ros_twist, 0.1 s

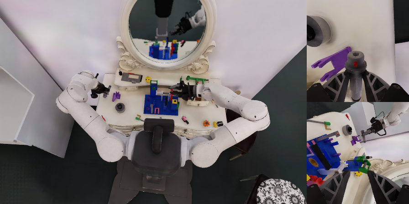R 432 -81 229, 22 87 -43, 34 35 87, 35. L 466 390 90, 19 -24 -95, 25 95 -19, 20. Camera -199 12 1242, 47 2 -88, 6 -100 1

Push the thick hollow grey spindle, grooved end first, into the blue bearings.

right_twist: {linear: {x: -0.015, y: 0.036, z: 0.046}, angular: {x: -0.20, y: -0.12, z: 0.02}}
right_gripper: {position: 0.035}
left_twist: {linear: {x: -0.025, y: -0.041, z: 0.020}, angular: {x: -0.20, y: 0.00, z: 0.06}}
left_gripper: {position: 0.000}
